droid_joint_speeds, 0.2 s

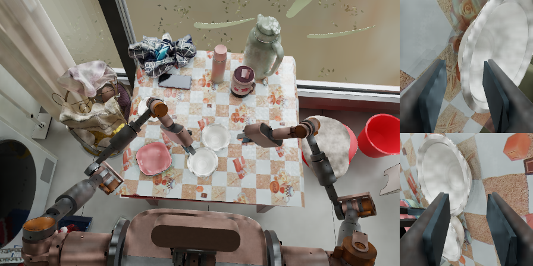R joints 136 -64 -123 -84 72 83 47, 489 -169 105, 17 61 -77, -20 -75 -64, 28. L joints -124 -93 132 -74 -59 95 -13, 434 51 54, -36 -51 -78, -45 -64 62, 28. Camera 6 -1 1299, 38 1 -92, 6 -100 1

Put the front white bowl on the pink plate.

[0.00, 0.00, 0.00, 0.00, 0.00, 0.00, 0.00, 0.64, 0.05, 0.01, 0.20, 0.06, -0.03, -0.22, -0.01, 0.64]
